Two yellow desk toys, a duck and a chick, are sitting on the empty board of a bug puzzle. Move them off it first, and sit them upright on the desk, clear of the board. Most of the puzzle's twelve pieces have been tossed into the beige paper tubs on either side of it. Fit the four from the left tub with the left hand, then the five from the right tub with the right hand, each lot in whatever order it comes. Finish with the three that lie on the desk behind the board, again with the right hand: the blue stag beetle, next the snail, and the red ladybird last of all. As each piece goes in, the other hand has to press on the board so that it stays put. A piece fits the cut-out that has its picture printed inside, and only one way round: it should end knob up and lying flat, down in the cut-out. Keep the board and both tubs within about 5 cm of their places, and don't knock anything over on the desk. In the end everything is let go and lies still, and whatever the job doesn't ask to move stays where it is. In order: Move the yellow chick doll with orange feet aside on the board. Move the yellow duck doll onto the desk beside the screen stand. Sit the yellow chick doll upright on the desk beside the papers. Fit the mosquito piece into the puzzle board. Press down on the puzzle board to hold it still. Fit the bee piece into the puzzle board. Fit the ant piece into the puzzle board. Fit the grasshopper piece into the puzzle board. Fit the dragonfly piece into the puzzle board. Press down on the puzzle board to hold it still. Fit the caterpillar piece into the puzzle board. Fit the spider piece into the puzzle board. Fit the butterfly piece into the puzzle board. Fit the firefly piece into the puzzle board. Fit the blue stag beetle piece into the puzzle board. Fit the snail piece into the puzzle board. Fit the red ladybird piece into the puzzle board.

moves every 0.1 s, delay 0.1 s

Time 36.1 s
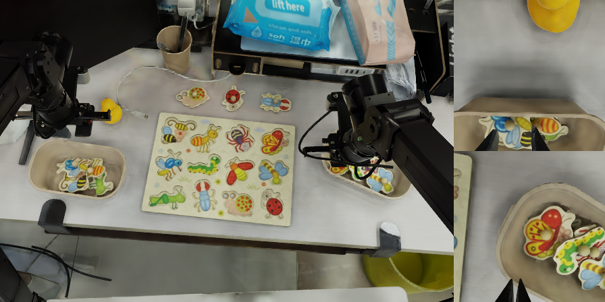C566 R553694331497598521600501508000 L429696340501600498600499498026

R471516484490504498500 L492505480484499500500
R471515485491503498500 L492504480484499500500
R474516485491503498500 L496502485489499500500
R477515487492504498500 L498501490494500499500
R480514488493503499500 L500501494497500499500
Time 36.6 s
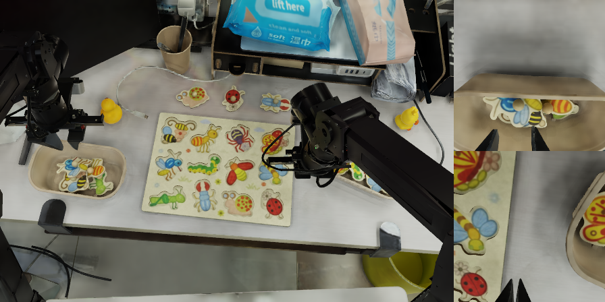C566 R539701325499600508600501505000 L425697335500598481600500500026

R484512489494503499500 L500501495
R491508492496502499500 L501501495
R495510494497502499500 L501501495
R498512496497501499500 L501501496
R498513496 L500501497
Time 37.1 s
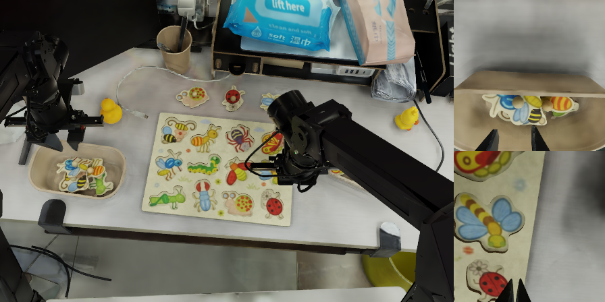C566 R533705323500600503600500503000 L425697334501598480600499500026

R498512496
R498511496
R499512496
R499512496
R499510497
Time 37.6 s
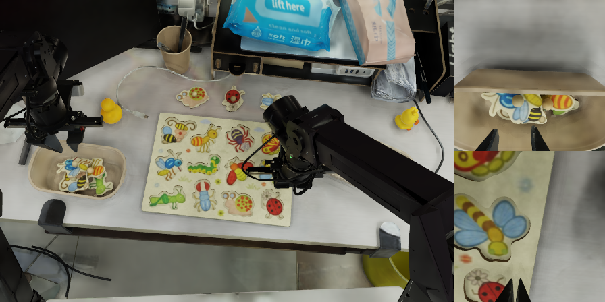C566 R532708322500600502600500503000 L425697334501598479600499500026

R500507497
R500505497
R501504496
R501504496
R501504496
R501503497
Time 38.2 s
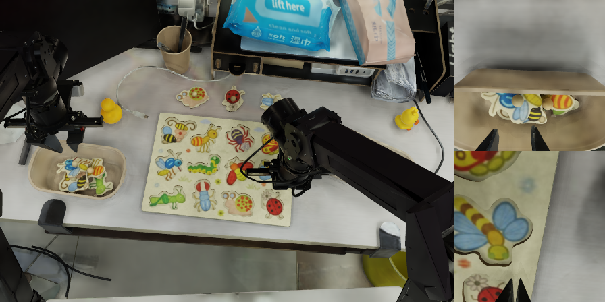C566 R532710322500600502600500503000 L425697334501598479600499500026

R500502498
hold
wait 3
R501502499499501500500 L501514496
R501504499 L501529492
R501504499 L501529495
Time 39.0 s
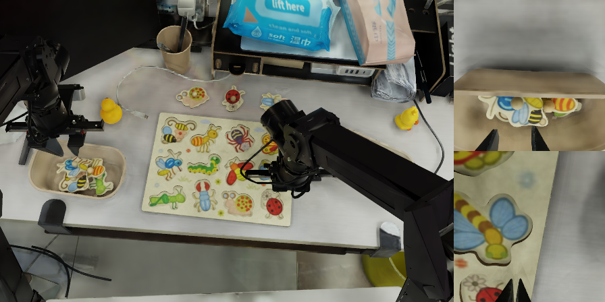C566 R532711321500600501600500502000 L425701332501597477600499500026

R501503500 L501523500
R500503501 L501513502
R500503501 L501507502
R500502501 L501502503
L501501502
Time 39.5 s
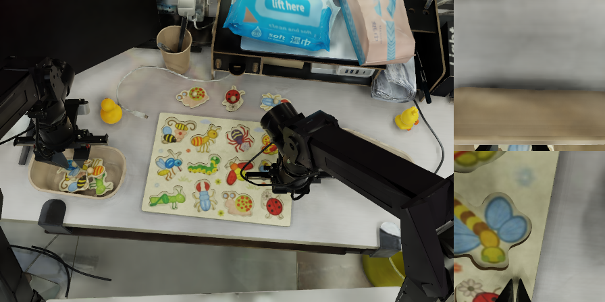C566 R532713321500600500600500502000 L425708330501597478600499500026

L501501502500499500494
L501501502500500500494
L501500501500500500477
L501500501500500500480
L501499501500500500490
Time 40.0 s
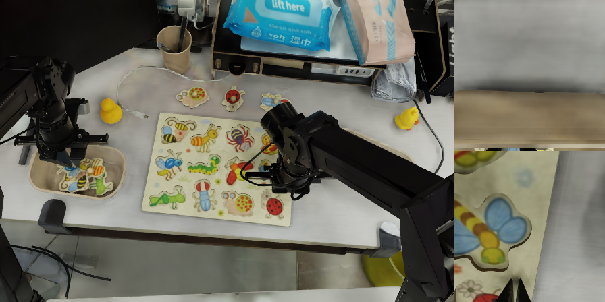C566 R532713321500600500600500502000 L425709330501598478600499500011

L500499500500500500490
L497494500500500500490
L495488501
L493479500
L493475500
L495480499
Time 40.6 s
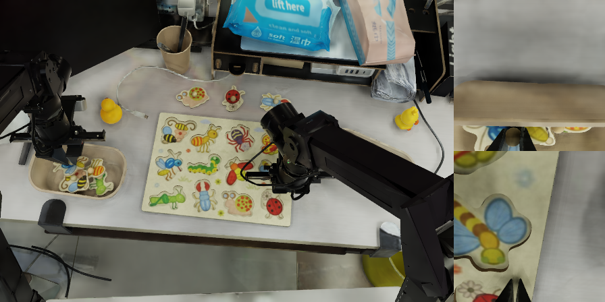C566 R532713321500600500600500502000 L424705331502597477600499501011

L497483499
L498484499
L498484500
L498486500
L498488500
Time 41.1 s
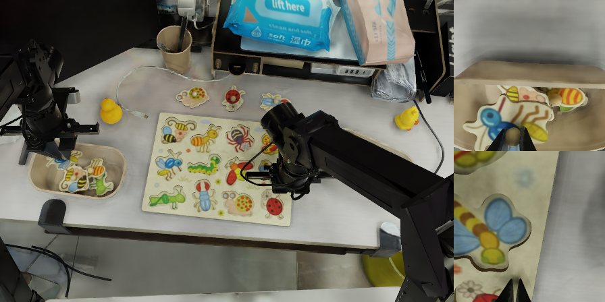C566 R532713321500600500600500502000 L423698331502597477600498501011

L498488500
L498488500
L498488500
L498491500
L498494500
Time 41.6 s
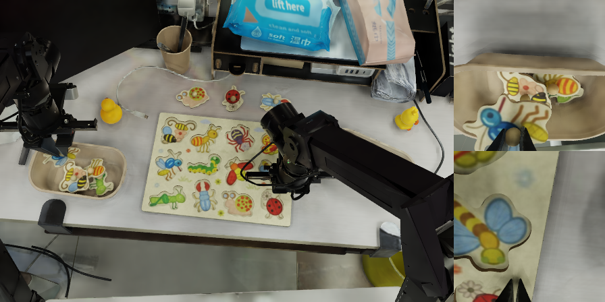C566 R532713321500600500600500502000 L423695331502597477600498501011

L498495500
L498495500
L499497500
hold
hold
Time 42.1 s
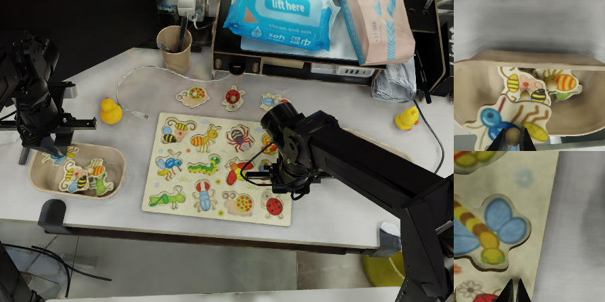C566 R532713321500600500600500502000 L423693330502597478600498500011

hold
L499499500501523495490
L499500500501546490490
L500500500501559488490
L501500500501563487490
L501501500501564487490
L501501500501565486490
